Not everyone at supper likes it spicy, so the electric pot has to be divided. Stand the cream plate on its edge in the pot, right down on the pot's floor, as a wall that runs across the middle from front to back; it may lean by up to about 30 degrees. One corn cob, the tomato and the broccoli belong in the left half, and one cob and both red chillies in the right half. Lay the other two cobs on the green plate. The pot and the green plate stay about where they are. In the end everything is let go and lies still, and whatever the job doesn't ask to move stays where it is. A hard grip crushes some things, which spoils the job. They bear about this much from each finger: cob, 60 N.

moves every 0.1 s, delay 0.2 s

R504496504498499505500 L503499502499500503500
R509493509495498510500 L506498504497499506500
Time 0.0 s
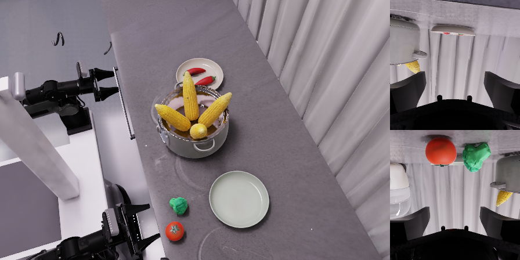C557 R475738326592506540460498592086 L427744462594512532467509594086

R515486515493495515494 L510495507495498509495
R518475520493494516494 L514487509495498510495
R520471525493494517493 L519482511495498510493
R515478518495496511500 L515483509496498506495
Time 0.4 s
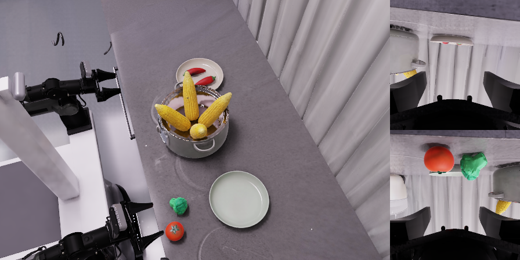C557 R478739329588522541458499591082 L428747463592523532465509593083

R509484510498498504500 L509486506
R504489503 L505488503
R502488501 L503489502
R502488501 L503488502
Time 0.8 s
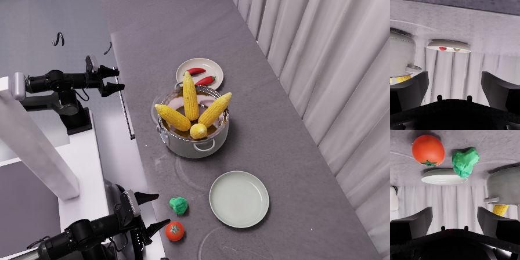C557 R481736334583536543455497589077 L431745465589532532463510592077

R503487501 L503488502
R502489501 L503491502
R502493500 L502495501
R501497500 L501497501
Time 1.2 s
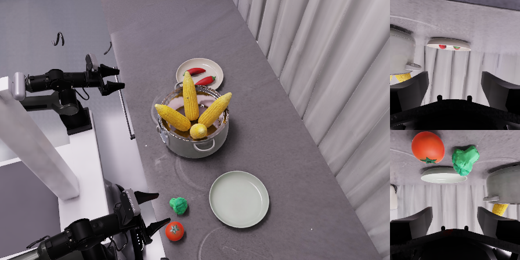C557 R482734334583535544454498589077 L432743466589532533462510592077

L500498500
hold
hold
hold
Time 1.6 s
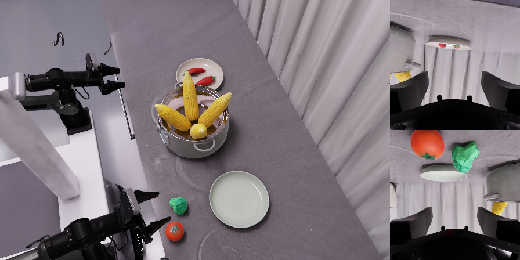C557 R482733334583535544454498589077 L432743466589531533462511592077

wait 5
R510496504497500506500 L508489503500501502495
R519492508494501512500 L517479506499501504495
R523491517492500515500 L525473509498501507491
R522493524491498516500 L529475510497501509492
R515496521492498513500 L523484507496501508500
R504496525493497508493 L525489508496500508492
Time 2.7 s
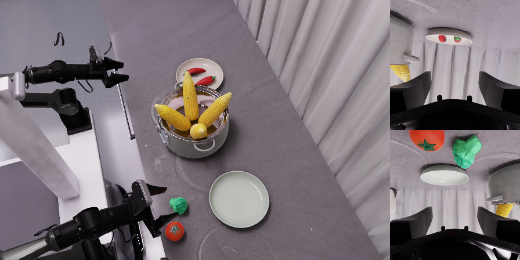C557 R489730339577550540454498589077 L439733469588535532462509592066

R495495531494496505493 L529492510495500509493
R493496526496497502500 L525494508495499508500
R491495525497498499500 L526500510496499509495
R488495528496498498500 L528505512495498510495
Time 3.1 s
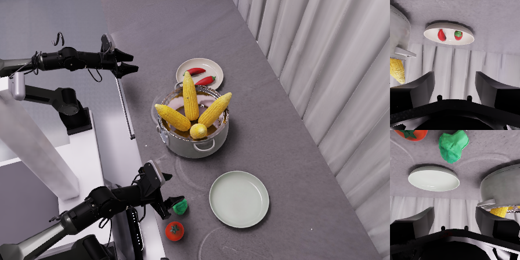C557 R490729351570559541450500586070 L449728472585543531461510592059

R488493525497499497500 L525506510496498509500
R488492525497500494500 L524508509496498508500
R488492525497501492500 L522510509496497508500
R487491527497502490500 L524510510496497508500
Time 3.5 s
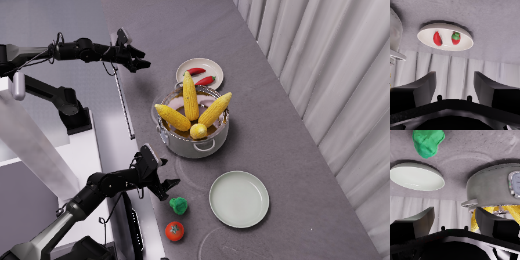C557 R486728361568559543446501584070 L458730477579552531458510590055

R488489526498503488500 L523511510496497508500
R489488525498504486500 L522511509496497508500
R491486524499505484500 L521511509497496507500
R498484510499505486500 L511506505498497505500
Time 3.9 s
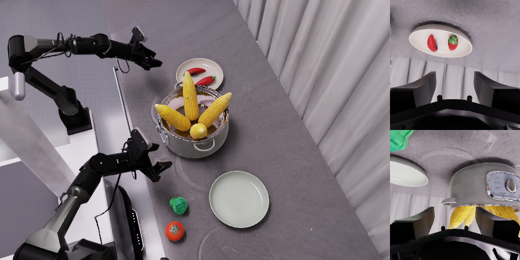C557 R478729377569556546442505581070 L469736482572561532453511587055

R500482509500506485500 L511505504498497505500
R499480513501507483500 L513506505498497505500
R497478518502508480500 L517507507498496506500
R501477509502507482500 L509504504499497505500
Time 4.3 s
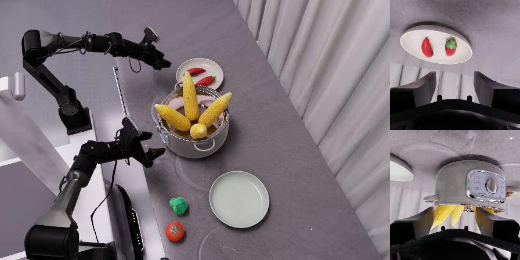C557 R473730387571552547441509580070 L475740485568566533449510585055

R503473509503507481500 L509503504500497505500
R505471512504508479500 L511503504500497505500
R505469514505509478500 L512503504500496504500
R506468509506508479500 L508501503500497504500
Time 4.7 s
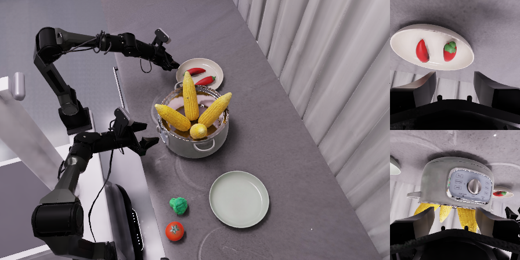C557 R468733399575545547441515579070 L484746488562571533445509583055

R511465504506508481500 L504498501501497503500
R516463500507509482500 L501495500501498502500
R518461497507509482500 L499493499
R518460493507509483500 L498491499
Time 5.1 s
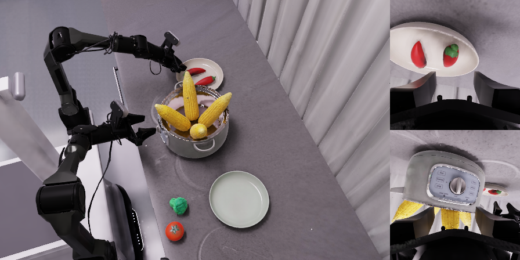C557 R465735409578540548442520579070 L489751490559573534443508581055

R519458490507509484500 L497489499502499501500
R519457488508509484500 L496487498
R519456487508509484500 L496486498
R519456487508509484500 L495486499502499501500
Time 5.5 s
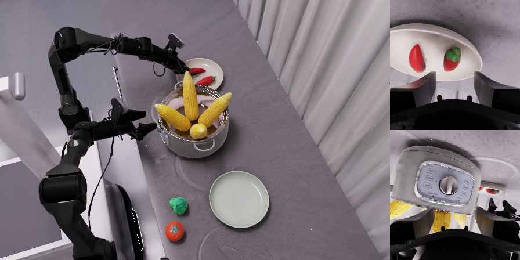C557 R466737414579537549442522578070 L492753490558574534442507581055

R519455486508509484500 L495486499
R519454484508510485500 L493485499
R518453481508510485500 L491484498
R517452479508510486500 L490482498
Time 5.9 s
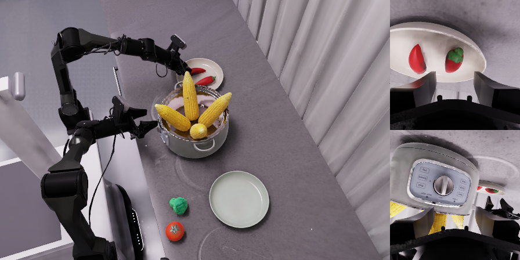C557 R466738417580535549442523578070 L493755490557575534442507581055

R517452477508510486500 L490481498
R517451477508509486500 L489481499
R517452477508509486500 L489482499
R516456478507509487500 L490482499
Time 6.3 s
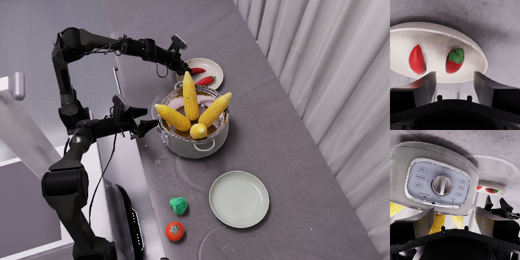C557 R466738417580534549443523578070 L494755490557575534442507581055

R514466480505509490500 L493485499
R511478483503508492500 L496492499
R509488487501506495500 L498498499
R506494491500504496500 L499501500
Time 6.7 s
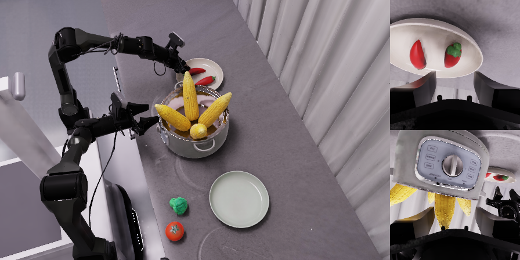C557 R469727414585524547448523582070 L492750490557574536441506581055

R504498494500503498500 L499502500
R502499497
hold
hold
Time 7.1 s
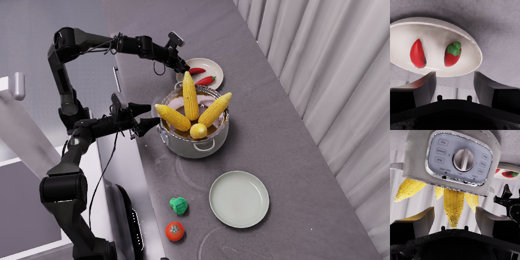C557 R471726412587522545451524584070 L491750490557574536441506581055

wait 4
R507502505 L505511500499500501500
R514503509 L510522501498500502500
R519504512 L517531503
R519506515 L523535506
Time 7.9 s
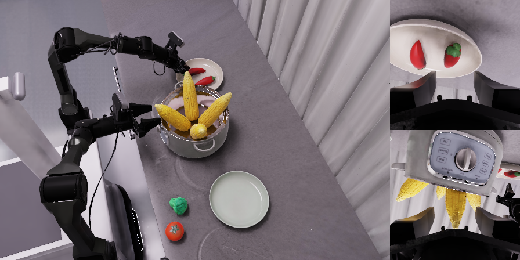C557 R472726411588521543452524585070 L491752490556575536441505581055

R515506514 L523527508
R511505513 L520519509
R508503511 L515510509
R506503509 L512506508
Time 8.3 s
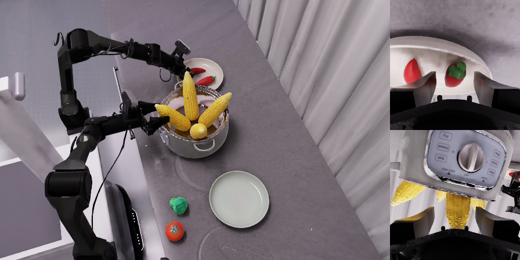C557 R479727414588521543453524585070 L496763491554577534442505581055

R503502507 L508502507
R501501506 L506500506
R499500505501498500460 L504498505500499499460
R499500505501498500460 L504498505500499499460
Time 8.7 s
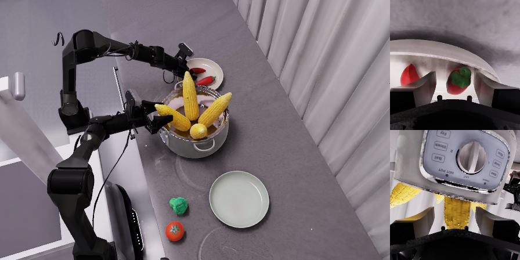C557 R481728416588521543453524585070 L499766492554577534442505581055

R499501504501498500460 L503498505500499499461
R499501503500499500462 L502498505500499499470
R499501503500499501463 L502498504499499499470
R499501503500499501463 L502498502499499500470
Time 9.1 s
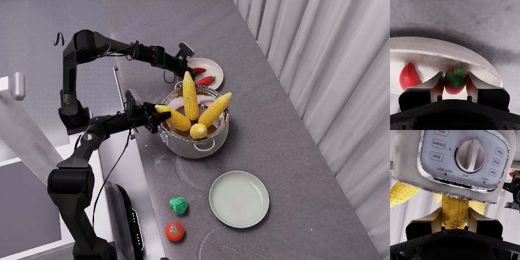C557 R481728416588521544452524585038 L499766492555576534442505581031

R499501502500499500463
R496492502 L499494499
R493484501 L498488500
R493465498497498500490 L496476498
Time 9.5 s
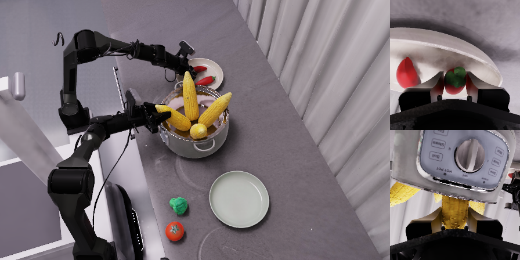C557 R481728416587521544452524584038 L500765493555576535441506581031

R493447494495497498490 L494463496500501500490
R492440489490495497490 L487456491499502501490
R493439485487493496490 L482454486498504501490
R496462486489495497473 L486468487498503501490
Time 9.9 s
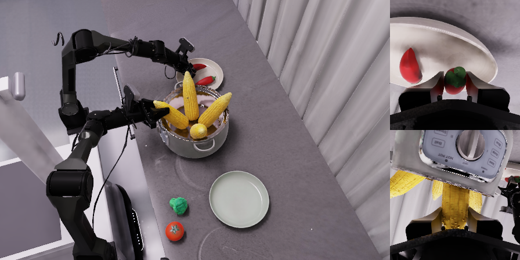C557 R479717417586524546448529581028 L499757493553578534441505581031

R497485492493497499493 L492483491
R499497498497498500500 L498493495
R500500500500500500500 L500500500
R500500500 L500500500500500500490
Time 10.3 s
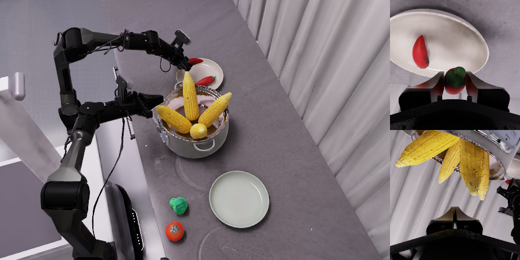C557 R478708414585525547447538576000 L495750490553579532443506582031

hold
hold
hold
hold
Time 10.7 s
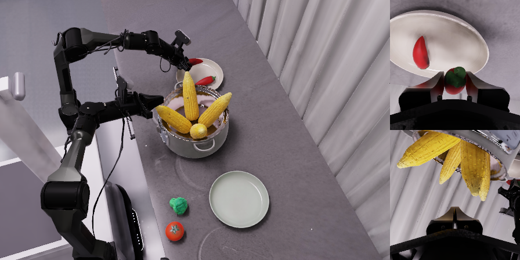C557 R478708413585525546448537577000 L495750490553579531443505582031

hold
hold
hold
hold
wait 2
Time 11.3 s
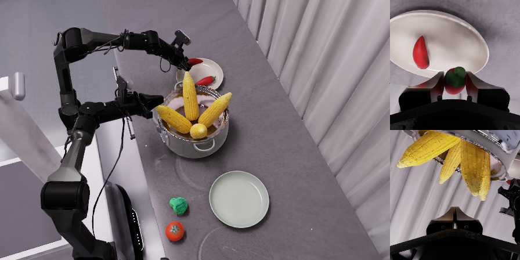C557 R478708414585525546448537576000 L495750490553579531443506582031

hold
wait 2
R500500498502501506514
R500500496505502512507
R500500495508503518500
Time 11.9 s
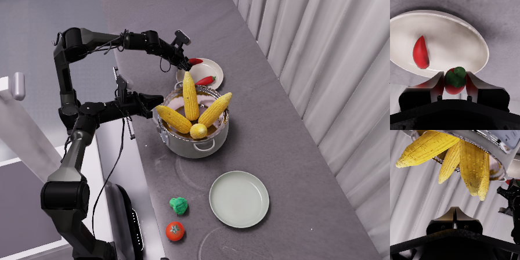C557 R478709414585526547447537576004 L495750490553579531443506582031

R499499493510503521500
R498499493511503522507
R498500494511503522507
R497501496511502522508
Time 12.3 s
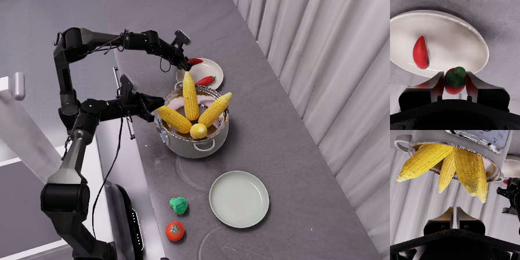C557 R478710412581537545446521581006 L495750490553579531443506582031

R496501497511502522505
R495501498512501522507
R494500499513501522505
R493500501513500522508
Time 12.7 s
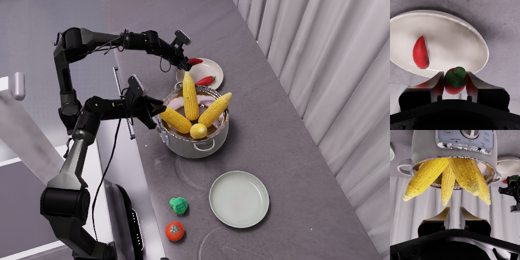C557 R479711407573553543451497587018 L495750490553579531443506582031

R492500503514500522506
R492500504515499521508
R492499505516499521505
R492498507517499522507
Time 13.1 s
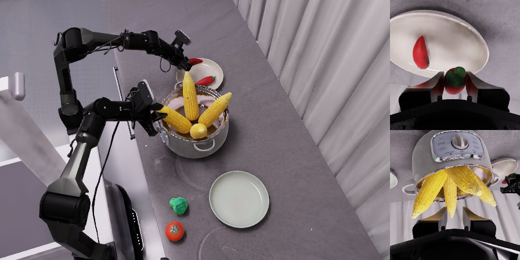C557 R479714404563564544460478589028 L495750490553579531443506582031

R491500507517499522505
R490501508517500522507
R490500509518500522505
R491499511518500522507
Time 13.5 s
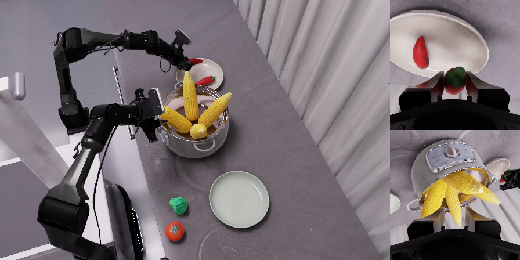C557 R479715401552571548471461588036 L495750490553579531443506582031

R491497512519500522505
R491496513520501521507
R492495513521502521505
R492494514521502522506
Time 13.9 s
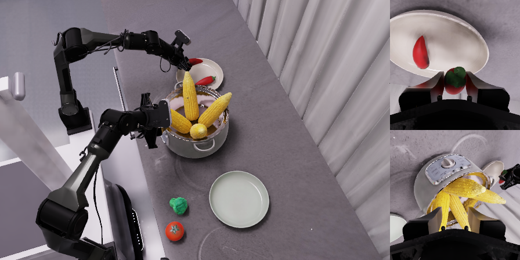C557 R478718399538576553487447584045 L495750490553579531443506582031

R493492514522503522500
R494491515522504522506
R495490516522505522500
R496489516522505522506
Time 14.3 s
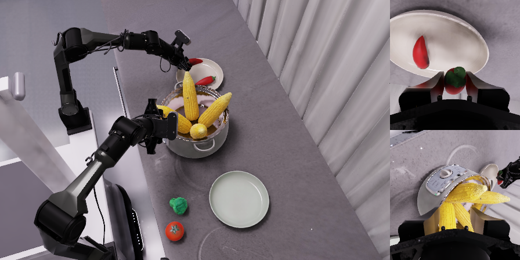C557 R477721397525576560505437578053 L495750490553579531443506582031

R497489516522505523500
R498488517523506523505
R498488517522507524500
R499488517522507524505
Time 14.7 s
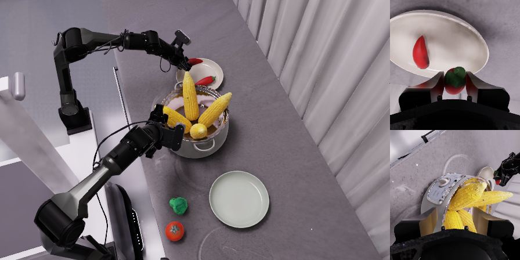C557 R477723396512573567524432570060 L495750490553579531443506582031

R500488517521508525500
R500489519521507526500
R500491520520507527500
R501493523520507528500
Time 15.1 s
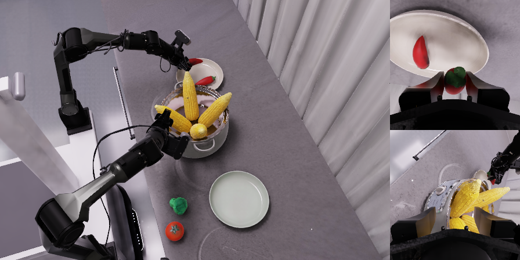C557 R476723396502566575543432559065 L495750490553579531443506582031

R502493524519508529500
R502492526518507524500
R502491525516506520500
R502489524514505516500
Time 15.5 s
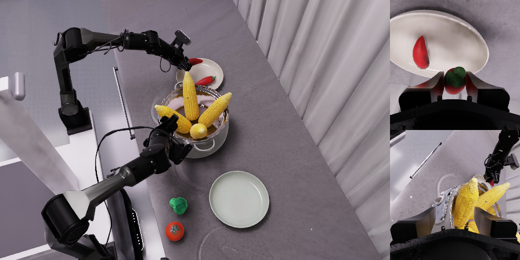C557 R476726399492557582563439549065 L495750490553579531443506582031

R503488523513505514500
R502488523513505513500
R502488523513505513500
R501487523513505512500
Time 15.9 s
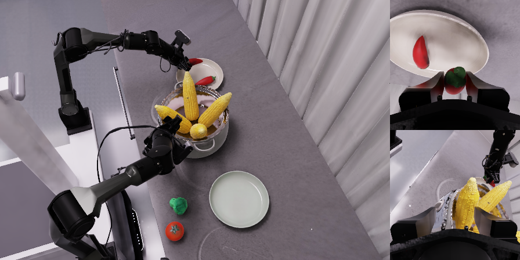C557 R476728402489554583568443546065 L495750490553579531443506582031

R501486520512505511500
R501484517511505510500
R501484515511504509500
R501483515511504509500
